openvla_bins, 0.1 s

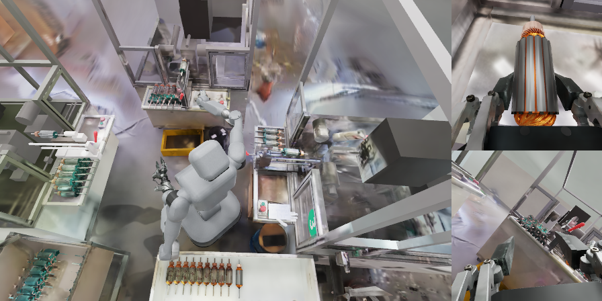R -498 72 1634, -36 -86 36, 65 -51 -56, 62. L -192 -469 2021, -5 -28 96, 100 -8 2, 53. Camera 1852, 0 -50 -86

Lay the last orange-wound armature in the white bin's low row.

128 128 128 128 128 128 179 125 135 119 130 127 125 35
